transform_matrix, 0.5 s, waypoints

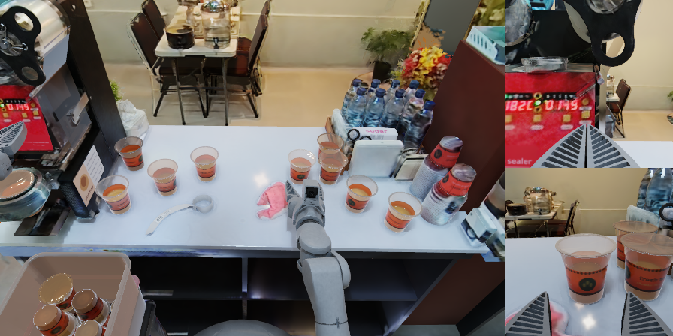R 651 -186 64, 94 -8 -34, -9 -100 0, 86. L 530 497 367, 99 0 -14, 0 -100 1, 0. Camera -41 -8 787, 73 -2 -68, -1 -100 2
right matrix: 0.341 -0.086 0.936 0.651 -0.026 -0.996 -0.082 -0.186 0.940 0.003 -0.342 0.064; gripper: 0.086
left matrix: 0.144 -0.003 0.990 0.530 0.009 -1.000 -0.004 0.497 0.990 0.010 -0.144 0.367; gripper: 0.000

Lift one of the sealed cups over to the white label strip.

right matrix: 0.337 -0.072 0.939 0.655 -0.027 -0.997 -0.067 -0.183 0.941 -0.002 -0.338 0.067; gripper: 0.087
left matrix: 0.135 -0.005 0.991 0.530 -0.003 -1.000 -0.004 0.498 0.991 -0.002 -0.135 0.371
